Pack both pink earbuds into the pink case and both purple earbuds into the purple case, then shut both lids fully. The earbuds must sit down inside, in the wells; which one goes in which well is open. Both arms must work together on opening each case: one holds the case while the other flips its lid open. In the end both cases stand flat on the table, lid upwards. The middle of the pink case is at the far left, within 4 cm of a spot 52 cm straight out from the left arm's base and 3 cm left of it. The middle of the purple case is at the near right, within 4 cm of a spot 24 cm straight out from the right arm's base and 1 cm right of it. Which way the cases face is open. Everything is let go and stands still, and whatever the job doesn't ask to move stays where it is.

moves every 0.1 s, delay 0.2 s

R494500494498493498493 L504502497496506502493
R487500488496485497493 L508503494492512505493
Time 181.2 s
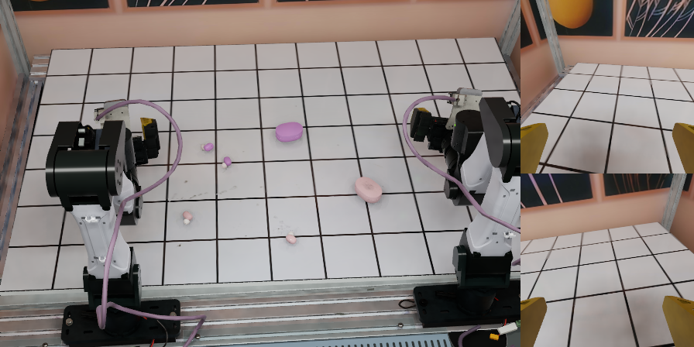C548 R594754515504520598599509494094 L431750503478514597597500522093

R480498479495479495486 L514504489490518507486
R473497473495475494486 L518504486489522508486
R466501467494473493486 L524512483488525507486
R462507464492472492486 L528518480486526507486
R472511472492479494486 L523517484489520505486
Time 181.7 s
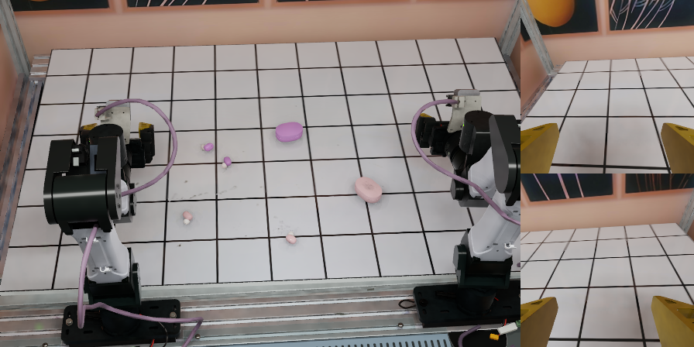C548 R590752510489523597599505510074 L434749501491520598599507508073

R472512471491480494486 L524515482490520504486
R469513467490479494487 L524514481491520503488
R472509470493481495493 L520510482493517502493
R469509467493480495500 L523510481494519502500
R466514464491478495500 L525512478493521501500
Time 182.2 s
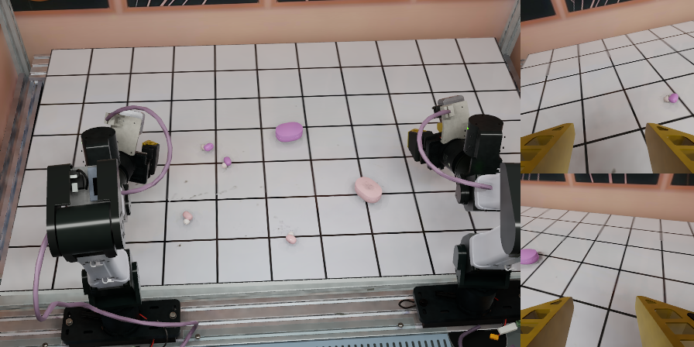C548 R580750499467529590594499535048 L442754495514532594598511481048

R469511467492481495500 L522510480495518501500
R469509465492480495500 L525510478496520500500
R468509463491479494500 L527510476496522499500
R473504469493481495500 L523508479496519499500
R472499470495480495500 L525507478498520498500
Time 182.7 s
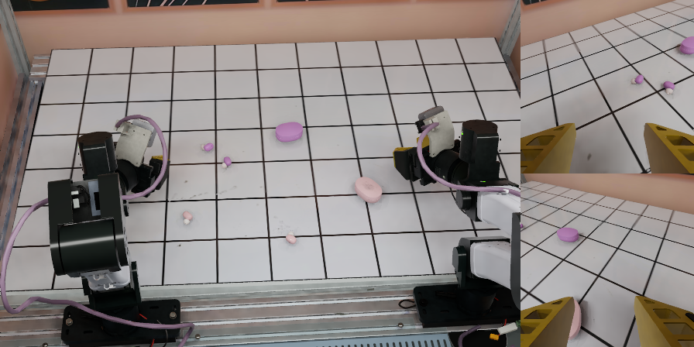C548 R571753488452537579585498553048 L449757490531538587592510463048

R473495471496480495500 L526507477498521497500
R475493475497482496500 L522506479499519497500
R478492477498482497500 L520505480500518495500
R481492480498483497500 L519505481500517495500
R482491480498484497500 L518506482499516494500
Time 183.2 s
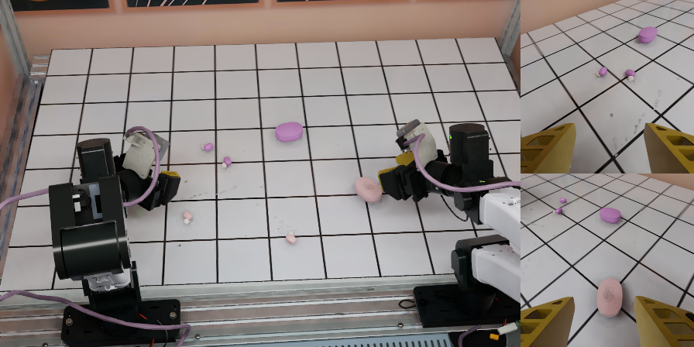C548 R561755478438547564571499570048 L456760483550540577582507444048

R483490483499485498500 L516505485500515495500
R487491487500489499500 L512503488500511496500
R489492489500489499500 L510502489500510496500
R489490490501488499500 L509500490501510495500
R488488490501487500500 L509502489501511494500
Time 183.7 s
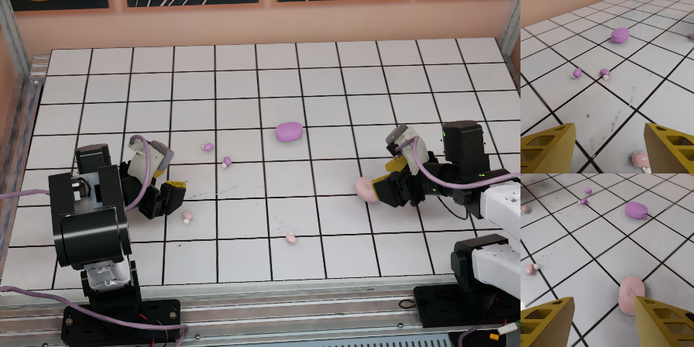C548 R557755472432552552561499579048 L461762479563537569573503432048

R487489489500487500500 L510501490502511494500
R487491488499486500500 L510498491503511494500
R488491489500488500500 L509496492504510495500
R491491492500490500500 L506495494504508496500
R493490493501493501500 L504495496504506498500
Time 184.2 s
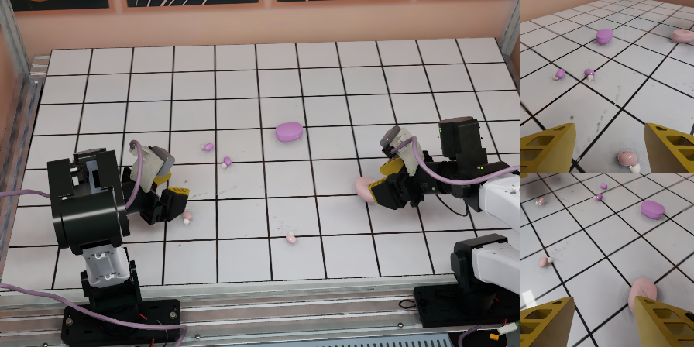C548 R555754470429554545553500585048 L464764477570535562567498426048

R494490495501494501500 L503495497503504498500
R494490496502495501500 L502495498503503498500
R494489497502495502500 L502495498502503498500
R494489497502495502500 L501496498502502499500
R495491498502496502500 L501498498
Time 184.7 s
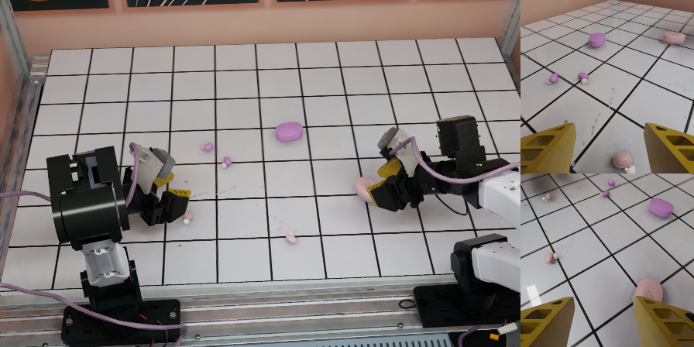C548 R554754469427555541549500587048 L465763476573532560563499423048

R497495498
R498498498
hold
hold
hold
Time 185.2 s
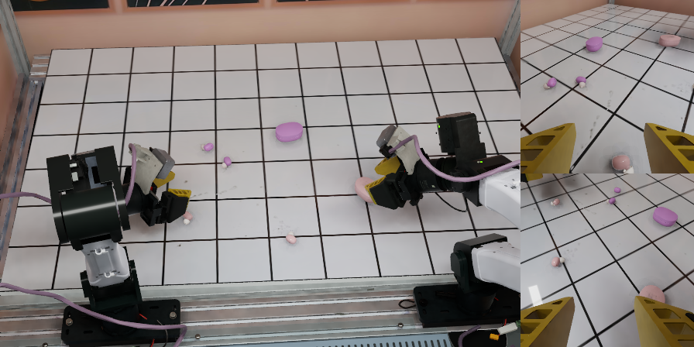C548 R553752468425553540546499589048 L465762476575531559562500422048

hold
R491504504498502499513 L508502512499501501506
R481509507497503499513 L517503525498502502506
R483508510497504499507 L515503526
R482508519499508500500 L515499536501499503500
R479508523500511500500 L516498542502497503500
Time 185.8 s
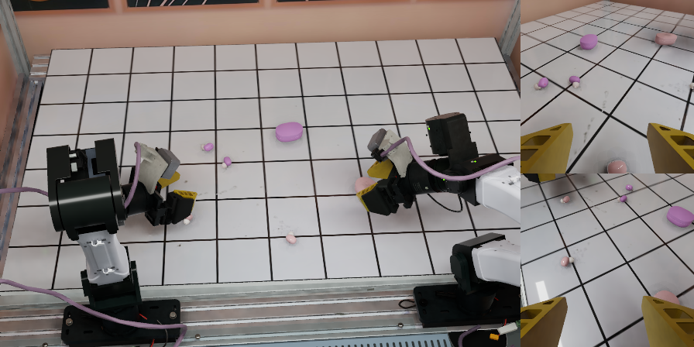C548 R547755466424556532541503591060 L470765477578533553558496418053

R474507523501510501500 L520500545501497503500
R473506526502511501500 L522501547502497503500
R474504529503512502500 L522501548502496503500
R473500530504512503500 L522502547502496502500
R475498529504512504500 L524503546502496502500
